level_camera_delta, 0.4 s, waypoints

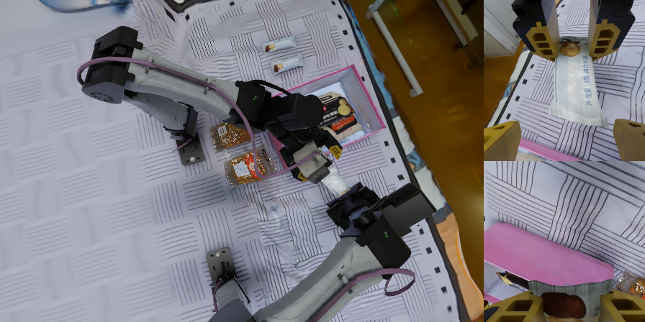R 246 640 17, 13 93 35, -76 32 -56, 30. L 187 616 88, 70 51 -50, -71 39 -59, 66. Camera 804, 0 99 16, 100 0 0

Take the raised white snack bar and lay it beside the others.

R500500500500500500495 L525528475503504510501
